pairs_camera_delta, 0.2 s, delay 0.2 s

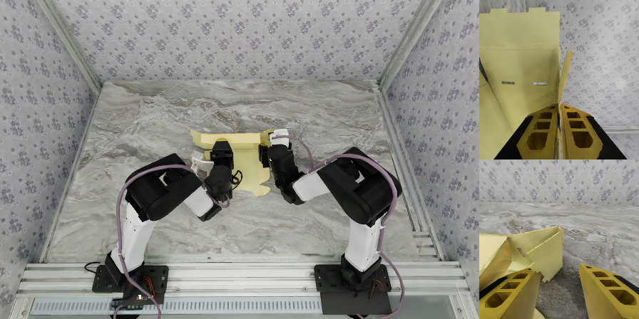R 111 -51 951, -9 -60 79, 99 -9 5, 47. L -55 -57 905, -4 -86 50, -1 -50 -87, 1. Camera 855, -1 -50 -86

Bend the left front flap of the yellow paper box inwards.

R: position x=+24 y=+5 z=-4 rotation rx=+0.3 ry=+2.6 rz=+3.3 grip=+1 | L: position x=+3 y=+2 z=-1 rotation rx=+0.0 ry=+0.4 rz=+0.7 grip=-1
